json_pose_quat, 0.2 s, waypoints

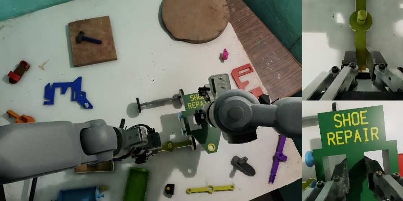R 431 -1 109, 25 6 -96, 26 -97 1, 26. L 334 133 32, 13 -48 -87, -97 -26 0, 16. Camera 183 140 922, 33 2 -94, 6 -100 0
{"right": {"position": [0.431, -0.001, 0.109], "rotation": [0.015, -0.983, -0.129, -0.132], "gripper": 0.026}, "left": {"position": [0.334, 0.133, 0.032], "rotation": [0.159, 0.765, -0.589, 0.204], "gripper": 0.016}}

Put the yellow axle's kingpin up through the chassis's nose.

{"right": {"position": [0.428, 0.006, 0.108], "rotation": [0.015, -0.983, -0.129, -0.131], "gripper": 0.000}, "left": {"gripper": 0.000}}
